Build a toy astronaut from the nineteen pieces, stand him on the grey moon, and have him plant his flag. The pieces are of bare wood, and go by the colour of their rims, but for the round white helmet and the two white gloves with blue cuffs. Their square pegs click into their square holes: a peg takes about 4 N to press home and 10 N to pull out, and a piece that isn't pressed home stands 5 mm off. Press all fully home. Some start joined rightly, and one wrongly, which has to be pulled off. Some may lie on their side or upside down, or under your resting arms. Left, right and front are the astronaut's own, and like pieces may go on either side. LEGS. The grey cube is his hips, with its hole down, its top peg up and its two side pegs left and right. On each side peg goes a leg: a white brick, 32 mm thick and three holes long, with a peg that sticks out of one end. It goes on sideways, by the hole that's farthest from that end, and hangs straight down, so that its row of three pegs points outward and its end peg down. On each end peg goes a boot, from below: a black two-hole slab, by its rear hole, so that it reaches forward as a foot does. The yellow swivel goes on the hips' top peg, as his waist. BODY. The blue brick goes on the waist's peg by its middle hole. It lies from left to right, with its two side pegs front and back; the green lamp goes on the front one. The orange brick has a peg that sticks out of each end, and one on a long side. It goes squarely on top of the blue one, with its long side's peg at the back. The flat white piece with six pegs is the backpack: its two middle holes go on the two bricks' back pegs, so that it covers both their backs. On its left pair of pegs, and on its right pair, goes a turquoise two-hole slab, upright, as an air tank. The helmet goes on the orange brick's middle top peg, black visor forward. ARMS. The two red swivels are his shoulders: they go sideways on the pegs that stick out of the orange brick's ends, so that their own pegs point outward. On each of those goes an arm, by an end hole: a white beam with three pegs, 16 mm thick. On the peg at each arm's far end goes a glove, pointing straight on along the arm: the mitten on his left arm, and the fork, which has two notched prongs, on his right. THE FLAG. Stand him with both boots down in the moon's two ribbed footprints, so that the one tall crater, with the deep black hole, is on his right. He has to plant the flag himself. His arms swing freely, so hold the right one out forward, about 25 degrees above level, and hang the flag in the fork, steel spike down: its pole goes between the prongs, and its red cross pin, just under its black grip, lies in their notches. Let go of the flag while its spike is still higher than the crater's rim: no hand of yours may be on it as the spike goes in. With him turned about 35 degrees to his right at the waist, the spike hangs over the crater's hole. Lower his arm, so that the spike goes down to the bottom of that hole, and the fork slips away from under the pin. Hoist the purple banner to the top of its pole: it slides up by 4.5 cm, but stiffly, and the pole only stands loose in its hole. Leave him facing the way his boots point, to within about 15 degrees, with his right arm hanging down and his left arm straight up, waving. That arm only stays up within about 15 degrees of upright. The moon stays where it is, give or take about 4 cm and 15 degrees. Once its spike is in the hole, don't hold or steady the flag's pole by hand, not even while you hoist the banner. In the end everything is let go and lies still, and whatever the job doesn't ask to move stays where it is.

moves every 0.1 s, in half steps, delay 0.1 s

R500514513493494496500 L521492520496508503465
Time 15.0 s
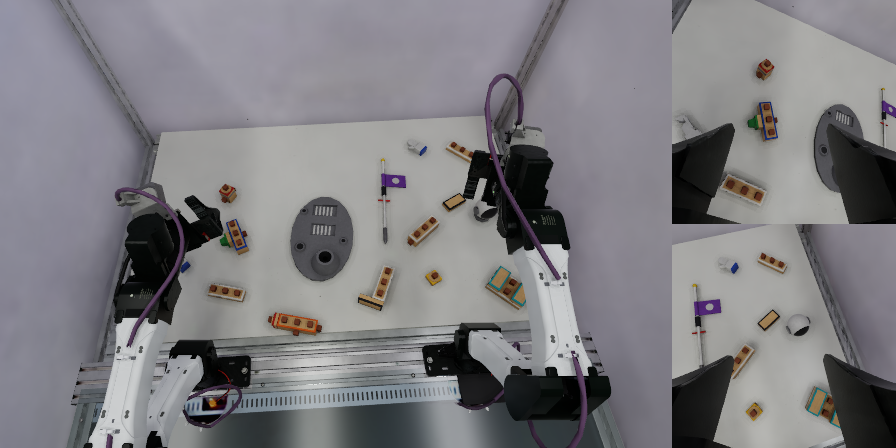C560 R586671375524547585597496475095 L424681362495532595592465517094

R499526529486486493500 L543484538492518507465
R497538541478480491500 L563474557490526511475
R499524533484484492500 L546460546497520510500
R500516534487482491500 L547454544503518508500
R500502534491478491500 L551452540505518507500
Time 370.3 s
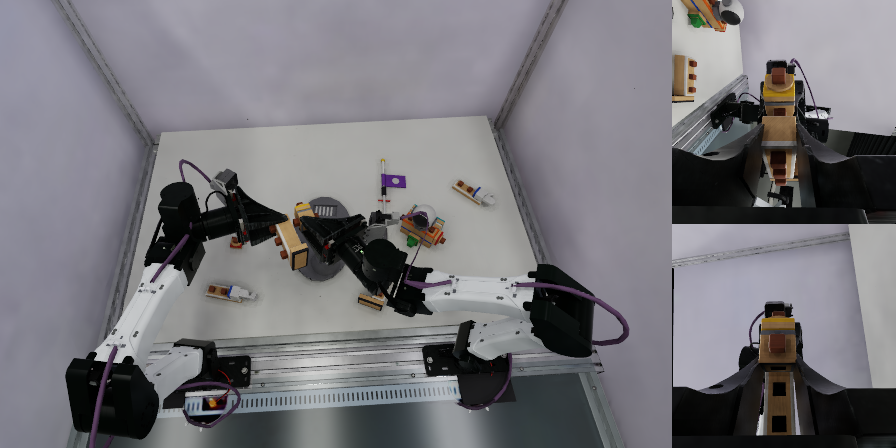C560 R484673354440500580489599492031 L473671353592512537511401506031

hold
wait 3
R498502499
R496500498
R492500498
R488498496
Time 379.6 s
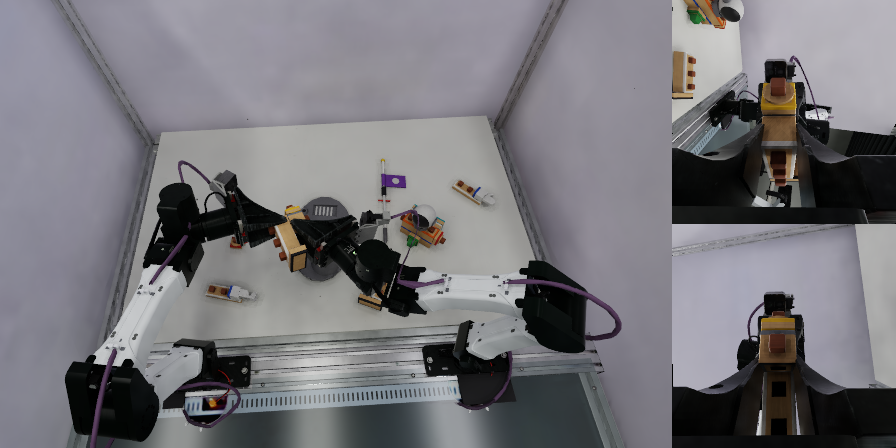C560 R479672352436500577489599491031 L473671352592512537511401507031

R520512517499512497490
R520512517499512497490
R520512517499512497490
R520510517499512497490
R520510517499512497490
R520510517499512497490
R520512517499512497490
R520512517499512497490
R520510517499512497490
R516510513499510497490 L499498502
R511508510500508500490 L501500503
R508506506500504500490 L502500505
R504506502 L503502506
R499504497500500500490 L504502509502498501490
R499504497 L504502509
R501504498 L504502509
R501504498 L504502509
R501504498 L504502509
R501504498 L504502509
R501504498 L504502509
R499504497 L503502506
R499504497 L503502504
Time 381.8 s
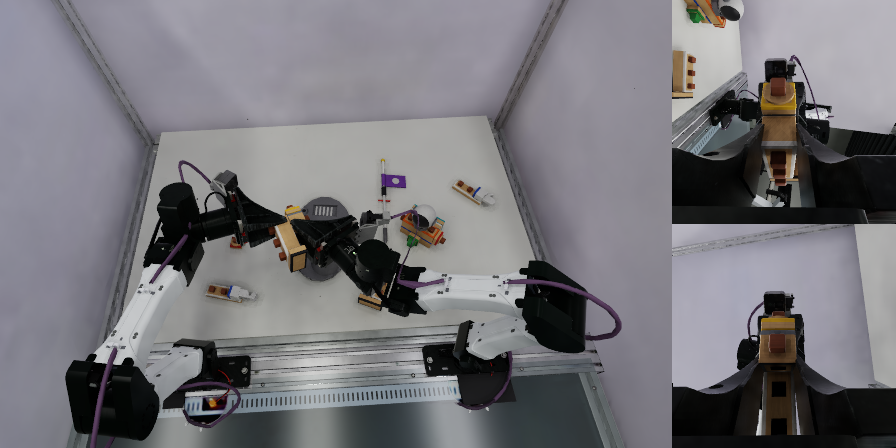C560 R480672352437500577489599491031 L473671352592512536510401507031

R498504495
R498502495
R497502496
R496502495
R496502495
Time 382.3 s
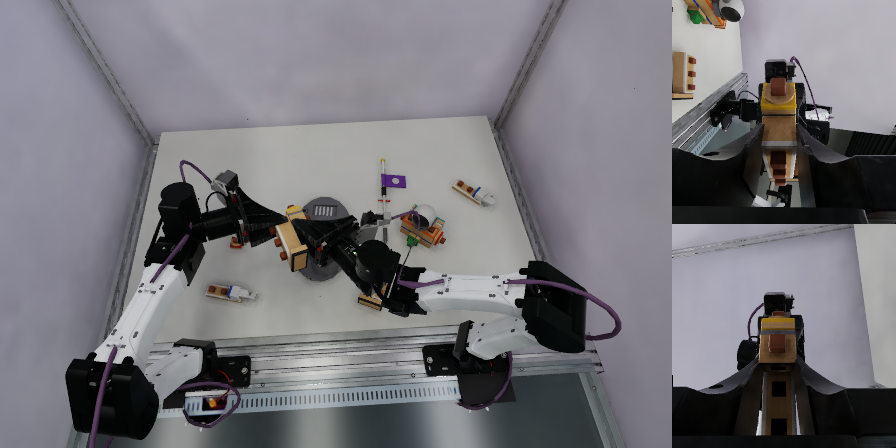C560 R480672352437500578489599491031 L474671352592513536511401507031

R500504500500500500522
R505506507498502499522
R518512487499502497521
R530512468498502495500
R540524453498498486500 L501502494
R537534447496496478500 L501502494496504500490
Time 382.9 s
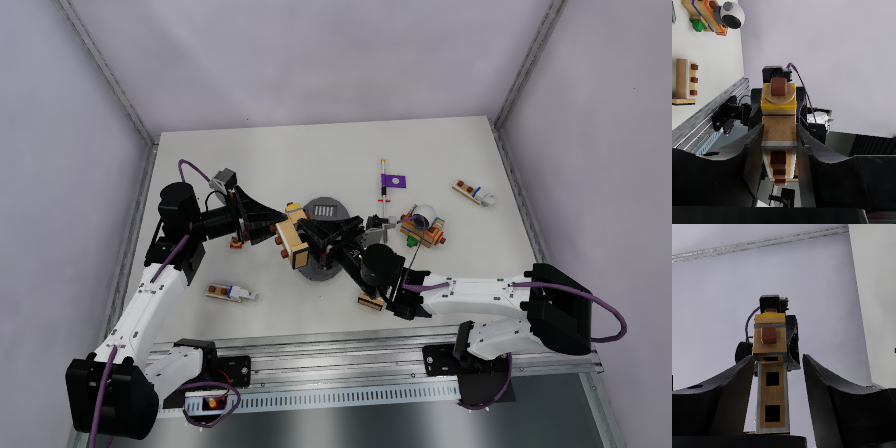C560 R484674350438501579489599491052 L473671354591512539511401505031

R538560461495496461500 L501502494496504500490
R541586476492498446500 L501502494496504500490
R550604485490498436500 L501502494496504500490
R558610487490498432500 L501502494
R546596490492498442500 L500500496
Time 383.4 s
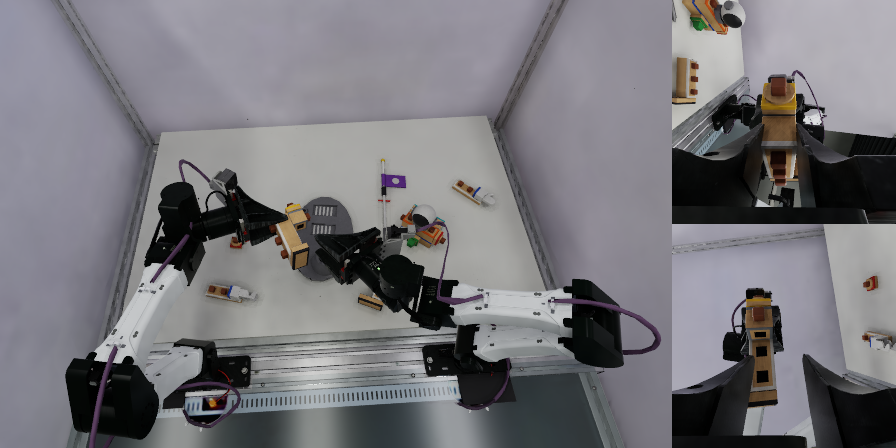C560 R493679344438512578503599487052 L473671353591513538511401506031

R549598487492496442500
R555600486490496441500
R552588486491496448500 L500494500
R557586485489494447500 L500494500
R563592483488494444500 L500496500
